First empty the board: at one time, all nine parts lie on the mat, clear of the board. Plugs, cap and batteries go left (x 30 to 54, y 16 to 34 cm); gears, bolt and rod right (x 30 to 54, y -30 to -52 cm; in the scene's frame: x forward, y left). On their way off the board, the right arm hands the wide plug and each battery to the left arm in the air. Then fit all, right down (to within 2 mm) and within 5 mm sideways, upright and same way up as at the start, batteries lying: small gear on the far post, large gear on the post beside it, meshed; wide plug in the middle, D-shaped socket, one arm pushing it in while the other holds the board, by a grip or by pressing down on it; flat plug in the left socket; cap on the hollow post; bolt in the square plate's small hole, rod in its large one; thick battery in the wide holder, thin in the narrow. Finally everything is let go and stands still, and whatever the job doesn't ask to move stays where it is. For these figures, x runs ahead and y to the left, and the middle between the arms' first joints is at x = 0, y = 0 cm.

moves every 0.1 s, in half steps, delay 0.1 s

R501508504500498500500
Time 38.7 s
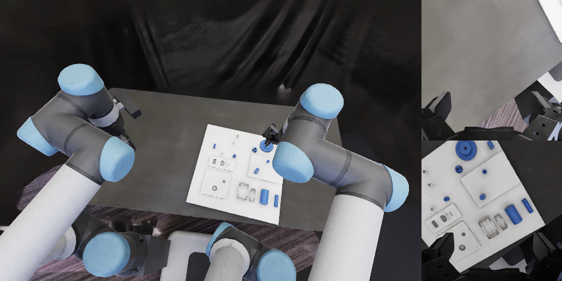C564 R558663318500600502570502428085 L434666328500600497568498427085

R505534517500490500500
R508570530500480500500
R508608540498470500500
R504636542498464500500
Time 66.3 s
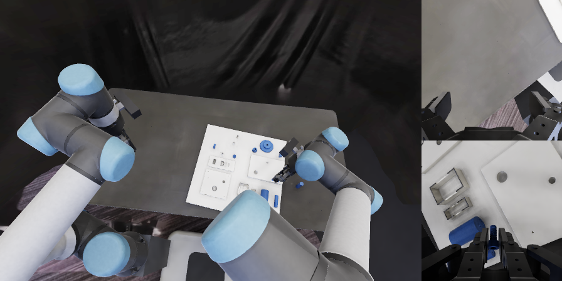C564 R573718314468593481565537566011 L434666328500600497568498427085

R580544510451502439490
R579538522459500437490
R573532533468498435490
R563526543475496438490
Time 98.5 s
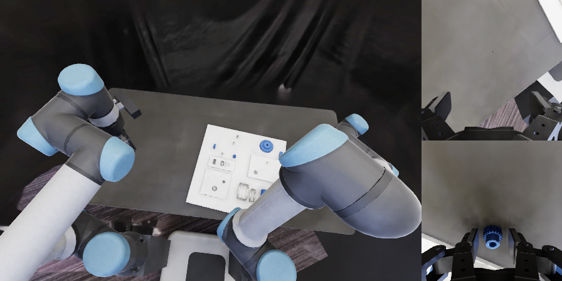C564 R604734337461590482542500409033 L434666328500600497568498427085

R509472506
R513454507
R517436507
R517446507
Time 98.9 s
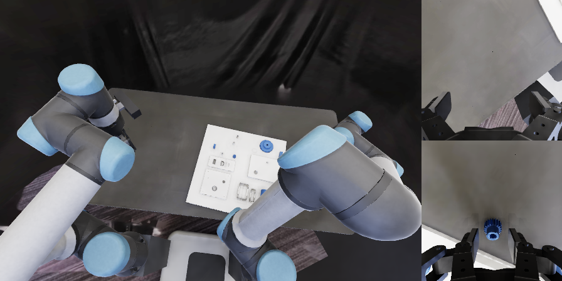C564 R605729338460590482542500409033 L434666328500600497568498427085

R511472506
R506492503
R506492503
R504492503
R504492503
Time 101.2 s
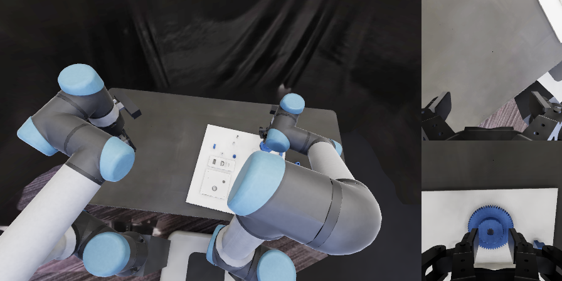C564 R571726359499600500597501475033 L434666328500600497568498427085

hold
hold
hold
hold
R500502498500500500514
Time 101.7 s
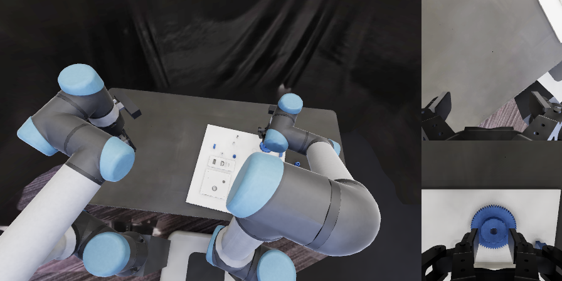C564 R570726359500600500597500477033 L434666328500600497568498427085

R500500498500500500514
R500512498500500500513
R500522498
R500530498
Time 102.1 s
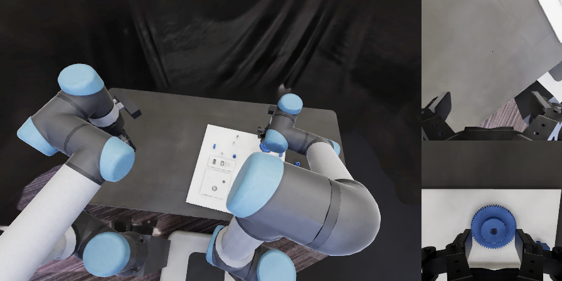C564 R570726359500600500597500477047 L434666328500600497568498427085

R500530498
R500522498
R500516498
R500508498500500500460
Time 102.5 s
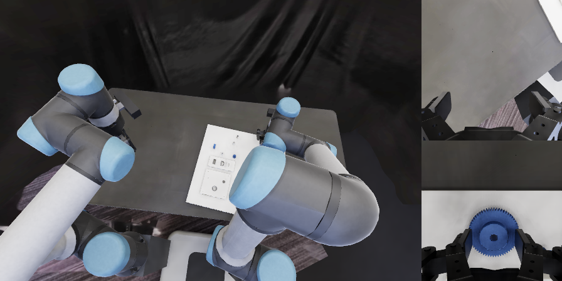C564 R570731359500600500597500477047 L434666328500600497568498427085

R500506498500500500460
R500502498500500500460
R500500498500500500469
R500466498500500500469
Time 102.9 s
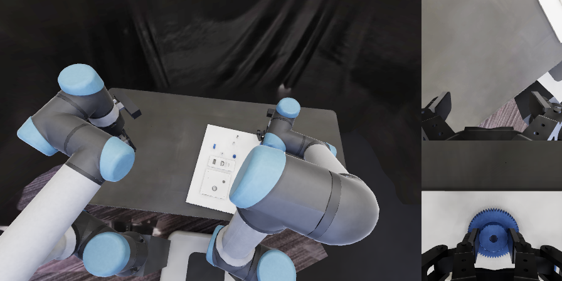C564 R570731359500600500597500477031 L434666328500600497568498427085

R500430498500500500469
R500408500
R502410500
R502444500
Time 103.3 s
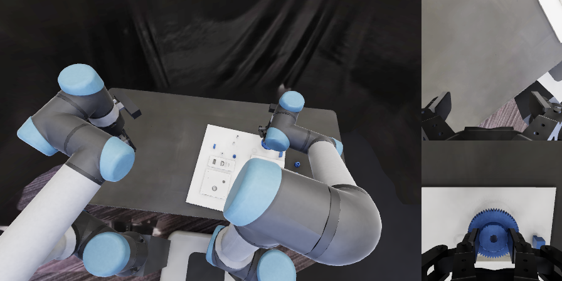C564 R570720359500600500597500477031 L434666328500600497568498427085

R502472502
R502496502
R502498502
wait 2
R554518505
R669562503500504500490
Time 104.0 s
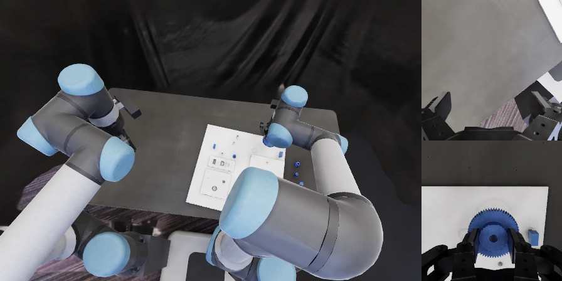C564 R571715359500600500597500477031 L434666328500600497568498427085

R772604484500506500490
R705580481500506500490
R642556473
R553520488
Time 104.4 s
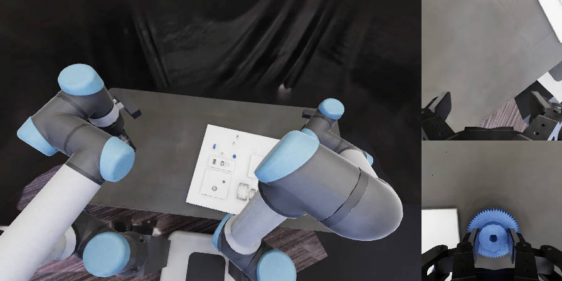C564 R606729357500600500597500474031 L434666328500600497568498427085

R543516490
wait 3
R502502500
R500504500
R500506500
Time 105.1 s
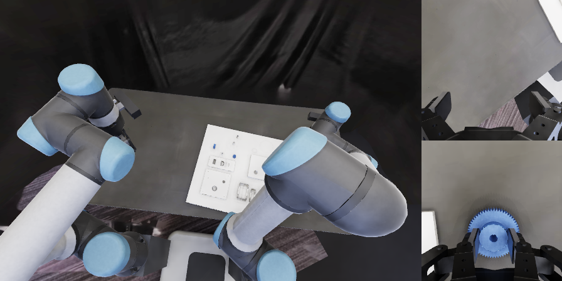C564 R612731355500600500597500474031 L434666328500600497568498427085

R500508500
R498510500
R498510498
R498506498498502502514
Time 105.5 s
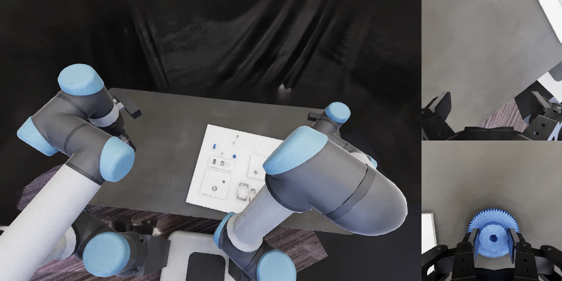C564 R612732356500600501597500474031 L434666328500600497568498427085

R498504498498502502514
R496504497498500502514
R496504497500500500509
R496492497
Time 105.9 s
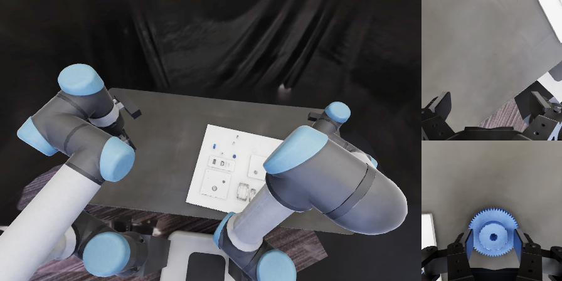C564 R612732356500600500596500473045 L434666328500600497568498427085

R498482498
R498474498
R498474500
R498482500
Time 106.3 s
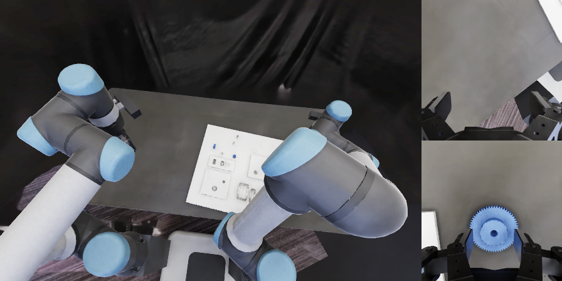C564 R612729355500600500596500473045 L434666328500600497568498427085

R500490500
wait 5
L507504507
L526514525500494500500
L557528550500488500500
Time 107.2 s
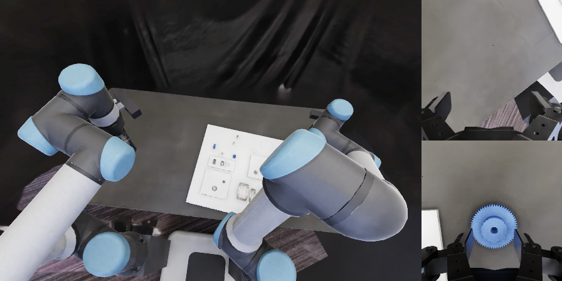C564 R612728355500600500596500473045 L435667329500600497569498427085

L589546575502480500500
L619564589502476500500
L640584595502470500500
L660602590502468500500
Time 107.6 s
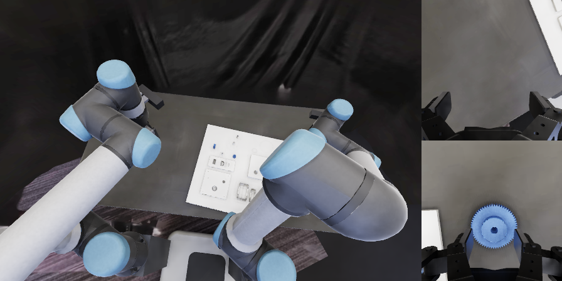C564 R612728355500600500596500473045 L451676342500600498577499436085

L670618580502466500500
L675628565502466500500
L672636548502468500500
L659636531502470500500
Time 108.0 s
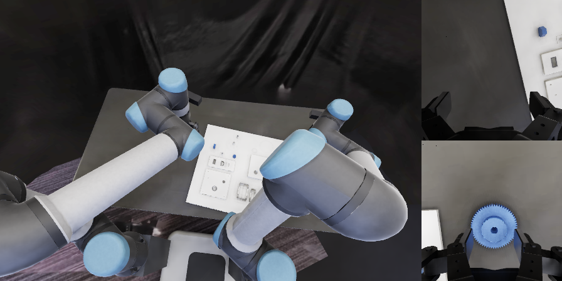C564 R612728355500600500596500473045 L481698355500600499589500454085

L640630515502472500500
L615614504502476500500
L588588499502482498500
L555554499500490498500
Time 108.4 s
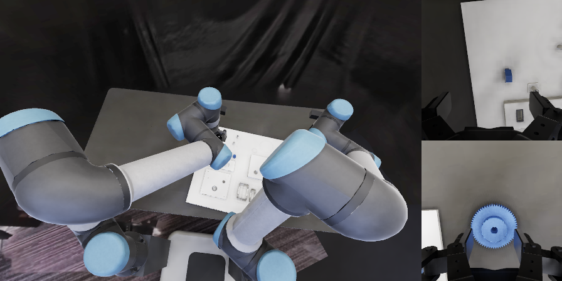C564 R612728355500600500596500473045 L505720358500600500595500469085

L527524499
L508506500
hold
hold
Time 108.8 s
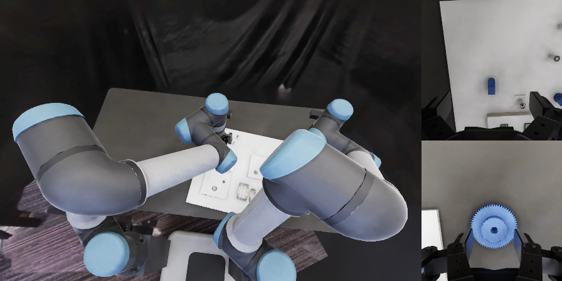C564 R612728355500600500596500473045 L510725358500600500596500473085

hold
L502510500500498500460
L502518500500496500460
L500520498500496500460
L498518498500498500460
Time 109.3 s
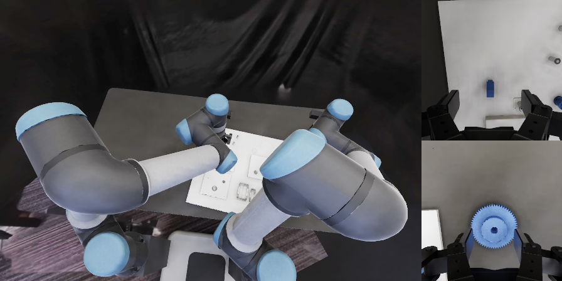C564 R612728355500600500596500473045 L510727358501600500597499474060

L498518498500500502474
L498520498500500502483
L496516497
L496512497
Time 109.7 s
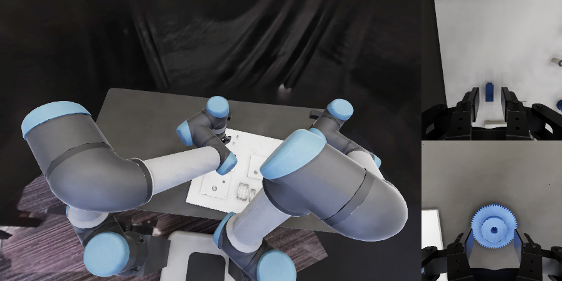C564 R612728355500600500596500473045 L510729358500600500597500474025

L496510499
L496508499500500500475
L496506499500500500475
L496502497500500500476
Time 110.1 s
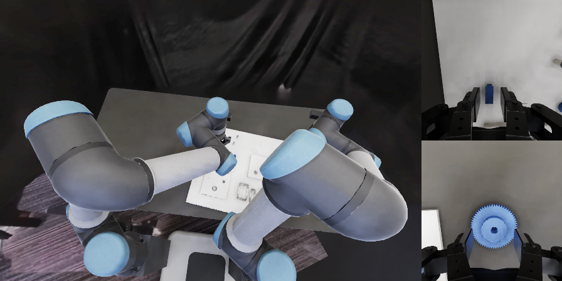C564 R612728355500600500596500473045 L510730358500600500597500474017

L496500497500500502491
L496480497500500502491
L496460499500500502491
L498462500
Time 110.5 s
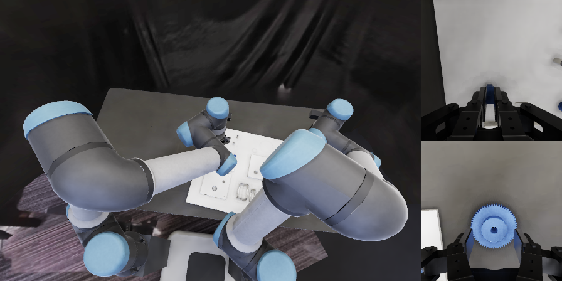C564 R612728355500600500596500473045 L510729358500600500597500474009

L498482500
hold
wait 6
L480498496500498500491
L432496483500494500491
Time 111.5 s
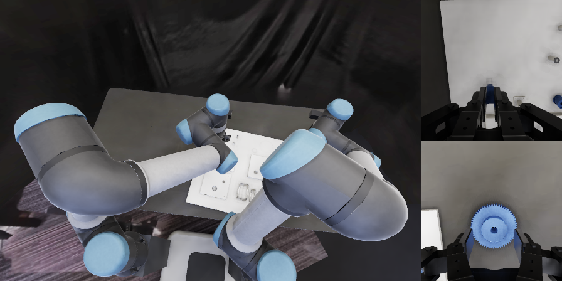C564 R612728355500600500596500473045 L510725358500600500597500474009

L369496460500490500491
L315500435500486498491
L287508413500484498491
L284518396500484498491
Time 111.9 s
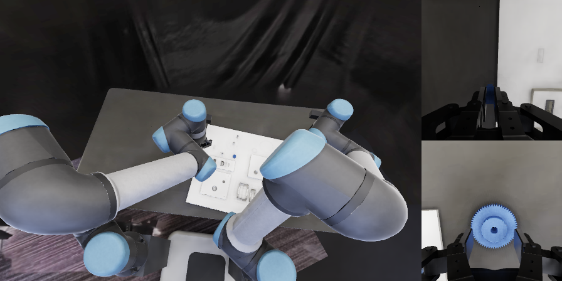C564 R612728355500600500596500473045 L486725349500600500598500481009

L305526390500484500491
L346528402500486500491
L401522434500490500491
L455512471
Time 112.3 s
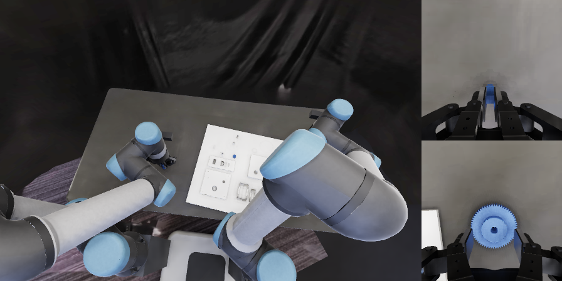C564 R612728355500600500596500473045 L453730331500600500599500490009

L489502494
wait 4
L500502500
L500504500
L500506500
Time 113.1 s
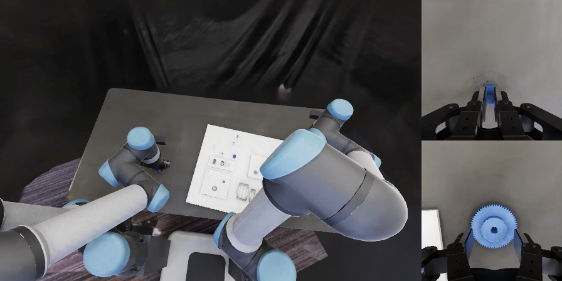C564 R612728355500600500596500473045 L449730328500600500600500491009

L500508500
L500508500
L500508500
L498506500500500500514
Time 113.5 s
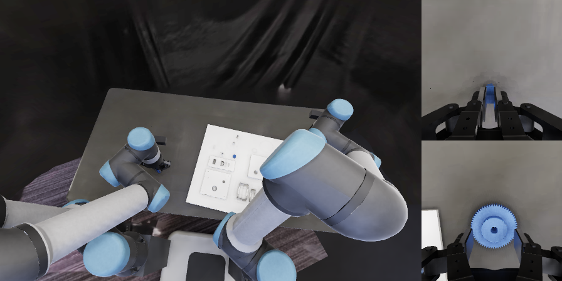C564 R612728355500600500596500473045 L449731329500600500600500491009

L498504498500500500514
L498502498500500500514
L498500498500500500505
L498490498
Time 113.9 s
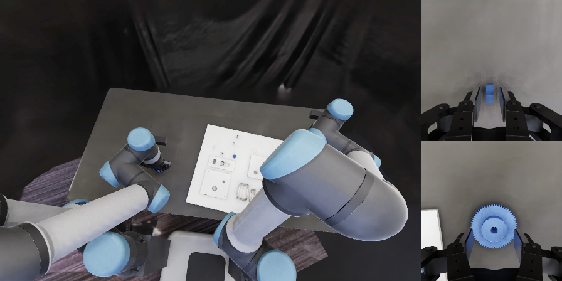C564 R612728355500600500596500473045 L449732329500600500600500491022

L498478498
L500472500500500500506
L502472500500500500506
L502482502500500500506
